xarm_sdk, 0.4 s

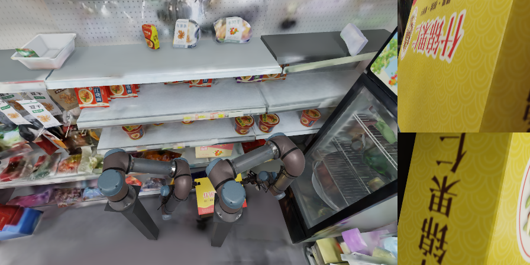R 385 -448 -686, 6 81 -58, -61 49 62, 88. L 314 -98 -678, 42 -81 -41, 0 46 -89, 88. Camera -369 -174 851, 64 6 -77, 10 -100 0
right.set_servo_cartesian([384.9, -448.1, -685.6, 133.3, 31.8, -158.0])
right.set_gripper_position(850)
left.set_servo_cartesian([313.9, -98.2, -678.3, -114.9, 11.2, -157.6])
left.set_gripper_position(850)

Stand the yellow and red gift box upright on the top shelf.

right.set_servo_cartesian([348.8, -451.2, -645.6, 136.9, 45.1, -154.3])
right.set_gripper_position(845)
left.set_servo_cartesian([278.7, -113.2, -631.2, -112.3, 24.7, -158.1])
left.set_gripper_position(848)
